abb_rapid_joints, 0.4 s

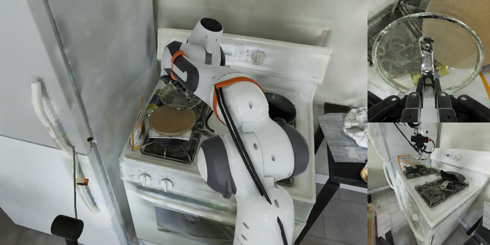R joints 21 15 1 -94 15 126 -40, 646 312 216, 20 32 -93, -81 58 2, 17. Camera -232 122 970, 67 14 -73, 20 -98 0
MoveAbsJ [21.2,14.6,1.2,-94.2,15.0,126.5,-39.8], vmax, fine, tool0;
g_MoveTo 16.8;

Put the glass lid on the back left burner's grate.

MoveAbsJ [22.2,27.9,-1.2,-76.1,10.3,126.3,-24.9], vmax, fine, tool0;
g_MoveTo 0.0;
